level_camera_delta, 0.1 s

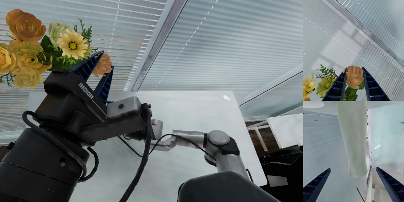R -8 705 280, -98 -7 20, -20 -8 -98, 101. L 4 279 209, 29 1 96, 61 76 -20, 32. Camera 856, 29 84 45, 95 -32 0

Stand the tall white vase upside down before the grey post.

R498503492508497498500 L500500500500500500468
